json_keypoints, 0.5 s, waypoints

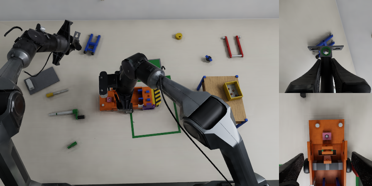R 346 66 53, -1 27 -96, 100 7 0, 96. L 544 241 110, 54 -34 -77, 65 -41 64, 22. Camera 3 3 850, 41 -1 -91, -2 -100 0
{"right": {"points": [347.6, 34.4, 169.1, 288.1, 62.4, 53.2, 403.8, 70.3, 53.8]}, "left": {"points": [478.6, 281.6, 201.5, 557.3, 232.1, 122.9, 530.5, 249.2, 96.2]}}

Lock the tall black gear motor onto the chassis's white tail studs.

{"right": {"points": [347.6, 34.4, 169.1, 287.9, 62.4, 53.2, 404.1, 70.3, 53.8]}, "left": {"points": [449.0, 300.7, 212.2, 518.2, 250.5, 127.3, 501.8, 251.2, 115.9]}}
